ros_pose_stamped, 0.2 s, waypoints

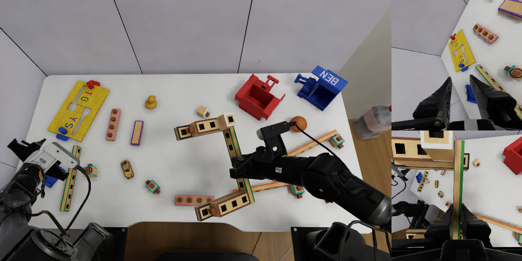R 194 -77 240, 35 57 -74, 36 -81 -45, 15. L 263 467 171, 76 19 -62, -40 -61 -68, 41. Camera 12 8 854, 40 3 -92, 0 -100 -4
right_pose: {position: {x: 0.1941, y: -0.0774, z: 0.2401}, orientation: {x: -0.925, y: -0.129, z: -0.227, w: 0.276}}
right_gripper: {position: 0.0153}
left_pose: {position: {x: 0.2628, y: 0.4669, z: 0.1709}, orientation: {x: -0.827, y: 0.352, z: -0.350, w: 0.264}}
left_gripper: {position: 0.0409}

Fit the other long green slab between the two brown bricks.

right_gripper: {position: 0.0000}
left_pose: {position: {x: 0.2498, y: 0.4720, z: 0.1425}, orientation: {x: -0.860, y: 0.302, z: -0.351, w: 0.212}}
left_gripper: {position: 0.0398}
